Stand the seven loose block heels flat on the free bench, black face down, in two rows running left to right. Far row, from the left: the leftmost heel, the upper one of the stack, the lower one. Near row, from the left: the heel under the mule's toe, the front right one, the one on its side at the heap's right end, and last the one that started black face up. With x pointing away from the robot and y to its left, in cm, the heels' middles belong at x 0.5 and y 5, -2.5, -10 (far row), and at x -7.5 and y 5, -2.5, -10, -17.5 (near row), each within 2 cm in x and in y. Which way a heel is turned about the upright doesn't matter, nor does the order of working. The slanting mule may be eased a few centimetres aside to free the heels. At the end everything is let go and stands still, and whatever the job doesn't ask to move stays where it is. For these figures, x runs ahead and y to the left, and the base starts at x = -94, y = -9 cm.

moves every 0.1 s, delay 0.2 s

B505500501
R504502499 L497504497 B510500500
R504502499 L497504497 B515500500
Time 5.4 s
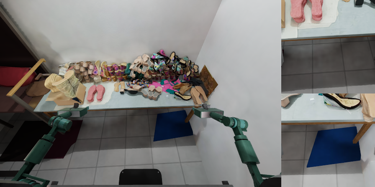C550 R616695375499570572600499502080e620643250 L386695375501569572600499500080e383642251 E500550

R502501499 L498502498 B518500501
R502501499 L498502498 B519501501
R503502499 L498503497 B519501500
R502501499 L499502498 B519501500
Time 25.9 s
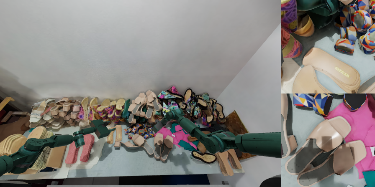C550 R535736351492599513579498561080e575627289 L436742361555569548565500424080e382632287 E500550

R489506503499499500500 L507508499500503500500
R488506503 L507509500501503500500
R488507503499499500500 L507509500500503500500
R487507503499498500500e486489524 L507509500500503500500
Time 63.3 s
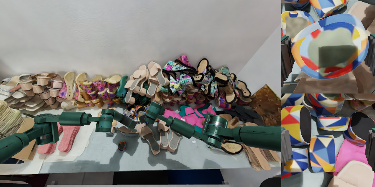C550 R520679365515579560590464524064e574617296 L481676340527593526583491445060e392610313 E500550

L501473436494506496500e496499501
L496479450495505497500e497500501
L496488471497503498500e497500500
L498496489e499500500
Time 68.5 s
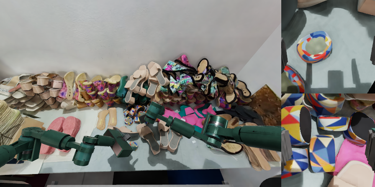C550 R520679365515579560590464524064e574617296 L484673308552583517562477425073e377618302 E500550

L498481498499502495500e488494503
L499497500
hold
hold
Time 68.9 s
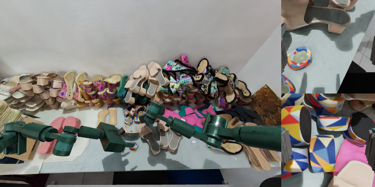C550 R520679365515579560590464524064e574617296 L484656307567574511552464423073e364612305 E500550

hold
L500503504500499501500e502501500
L501513517501497504500e508502502
L501525534502494508500e517503505
L500533546503491511500e524503507
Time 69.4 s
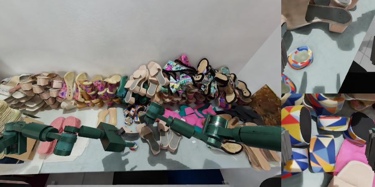C550 R520679365515579560590464524064e574617296 L483658309565575511554465423073e366612305 E500550

L497536553503490513500e529502508
L494535555502489514500e532501508
L490535555501488515500e535500508
L489529548500488514500e534499507
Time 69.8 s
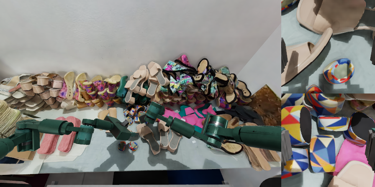C549 R520679365515579560590464524064e574617296 L482672329549585522569479430073e376613308 E500550

L486524541500489513500e532498506
L488518531499491511500e528498504
L489513522499493509500e522498503
L495507512499496505500e513498502
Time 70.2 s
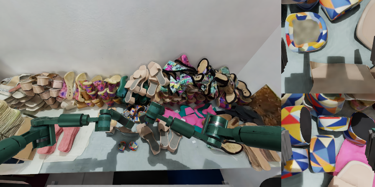C549 R520679365515579560590464524064e574617296 L477684349526592529582495443073e389612311 E500550

L499503504e505499501
L500500501
hold
hold
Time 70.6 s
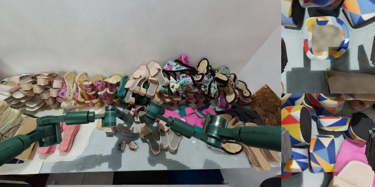C549 R520679365515579560590464524064e574617296 L475687354518594529585500448073e394612311 E500550

hold
L500507501
L500513502499500501500
L499509501
L501508501
L501512502
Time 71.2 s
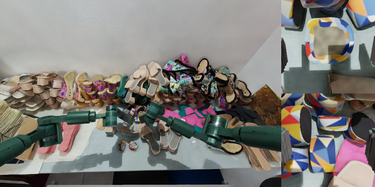C549 R520679365515579560590464524064e574617296 L474689355517594529585500448073e395612311 E500550

L501514502
L502514501
L502513501
L501512501
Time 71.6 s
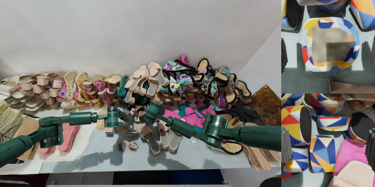C549 R520679365515579560590464524064e574617296 L475694356517594528585500448073e397612310 E500550

L501508501
L501504500
L500501500500500500495
L500500500500500500495
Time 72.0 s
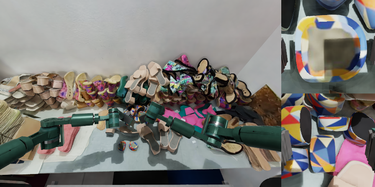C549 R520679365515579560590464524064e574617296 L475698357517594529585500448073e398613309 E500550

L500501500500500500490
L500501500500500500490
L500500500500500500490
L501500500500500500490
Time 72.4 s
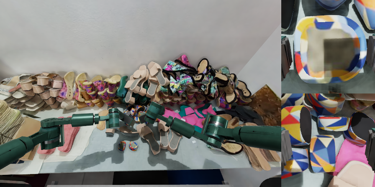C549 R520679365515579560590464524064e574617296 L475698357517594529585500448063e399613309 E500550

L500501500500500500490
L500500500500500500495
L500500500500500500495
L500494500500500500495
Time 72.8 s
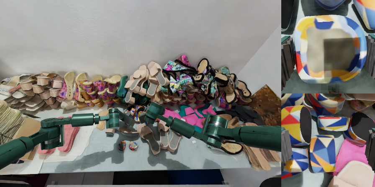C549 R520679365515579560590464524064e574617296 L475698357517594528585500448058e399613309 E500550

L500488500500500500505
L500493500
L501493499
L502489496
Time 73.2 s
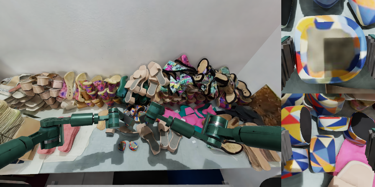C549 R520679365515579560590464524064e574617296 L476696356517594528585500447058e398613310 E500550

L503487496
L502488496
L502487496
L502490497
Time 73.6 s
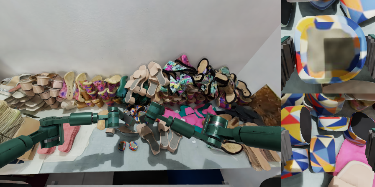C549 R520679365515579560590464524064e574617296 L476692354517595527585500447058e398612310 E500550

L501497499
hold
hold
hold
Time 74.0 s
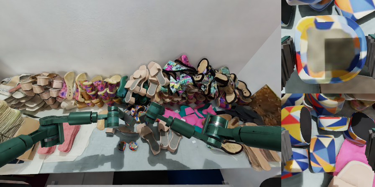C549 R520679365515579560590464524064e574617296 L477689353517595527585500447058e397612311 E500550

L503497495500502499500e499501499
L511491482499507498500e496503498
L519482466498513496500e494505496
L523474454499517493500e490506494
L522468448499519492500e488507493
L518465448500519492500e489507493
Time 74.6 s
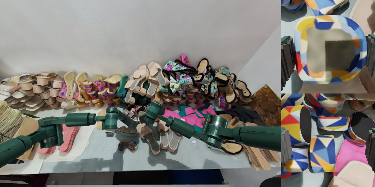C549 R520679365515579560590464524064e574617296 L483682343526594524577495436058e396613310 E500550

L514465453501517492500e489506493
L507472463501514494500e492505494
L503482477501509496500e495504496
L501493492500503499500e498502498
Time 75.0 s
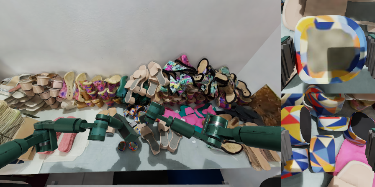C550 R520679365515579560590464524064e574617296 L491667321542589515555488418058e391615307 E500550

hold
hold
hold
hold
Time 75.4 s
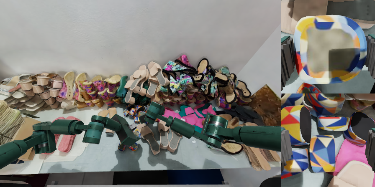C550 R520679365515579560590464524064e574617296 L491664318545589513551487415058e391616306 E500550

L504509497500501501500e505502498
L513529490501502505500e520504494
L522548482503504510500e537505490
L525554480505506511500e544504487
L522544483506506509500e540502487
L515528489505504506500e528501490
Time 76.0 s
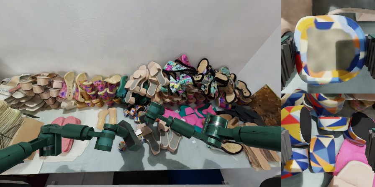C549 R520679365515579560590464524064e574617296 L497679313536592514548495413058e400617304 E500550

L506511496502502503500e511501495
L501502500
hold
hold
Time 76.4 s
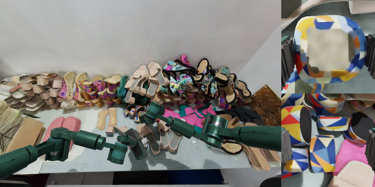C549 R520679365515579560590464524064e574617296 L502689309529594517544503410058e410618300 E500550

hold
L500506500500499500500
L501512500
L500515500500498500500
L500514499499498499500
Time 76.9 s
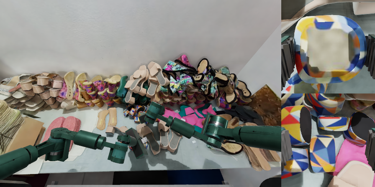C549 R520679365515579560590464524064e574617296 L502690310529594518544503410058e410618299 E500550

L500514499499498500500
L500511500
L500507500
L500506500
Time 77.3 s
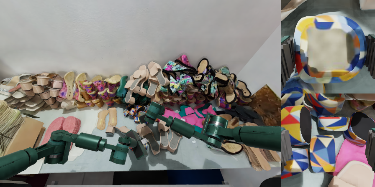C549 R520679365515579560590464524064e574617296 L502696310529594518547502412058e410620297 E500550

L500504500500500499514
L500501500500500499512
L500500499500500500506
hold
